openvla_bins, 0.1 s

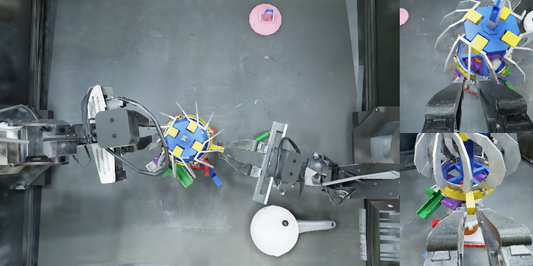R 44 33 550, -93 -24 26, 27 -96 5, 10. L -84 -3 506, 72 -8 69, 17 98 -6, 9. Camera 721, 0 -6 -100

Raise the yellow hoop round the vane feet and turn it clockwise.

128 129 127 128 128 132 0 128 128 128 128 128 128 35
